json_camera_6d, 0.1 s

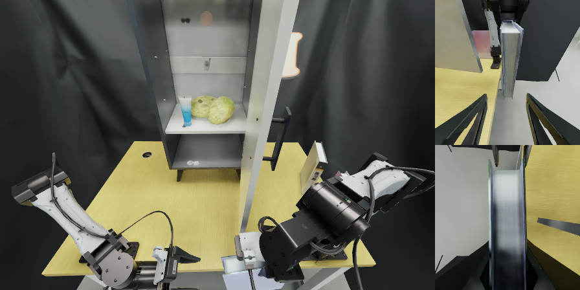R 105 290 401, -37 74 55, -10 -62 77, 36. L -60 341 435, 98 12 17, 6 61 -79, 63. Camera 723, 0 -79 -61
{"right": {"position": [0.105, 0.290, 0.401], "rotation": [-0.924, -0.234, -0.303, -0.095, -0.625, 0.775], "gripper": 0.036}, "left": {"position": [-0.060, 0.341, 0.435], "rotation": [0.198, -0.781, -0.592, 0.063, 0.613, -0.788], "gripper": 0.063}}

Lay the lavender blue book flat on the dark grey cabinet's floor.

{"right": {"position": [0.084, 0.276, 0.384], "rotation": [-0.870, -0.352, -0.344, -0.059, -0.619, 0.783], "gripper": 0.000}, "left": {"position": [-0.059, 0.350, 0.438], "rotation": [0.210, -0.771, -0.601, 0.049, 0.622, -0.781], "gripper": 0.064}}
